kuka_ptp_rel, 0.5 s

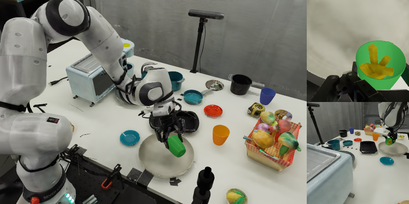R joints 29 40 -46 -131 7 154 102, 437 -252 77, -21 -38 -90, 87 -50 1, 67. Camera -200 -504 891, 67 37 -64, 49 -87 0

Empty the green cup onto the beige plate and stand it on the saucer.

PTP_REL {A1 10.96, A2 6.09, A3 -4.49, A4 -0.35, A5 -3.02, A6 -5.15, A7 8.70}
GRIP(27.1)
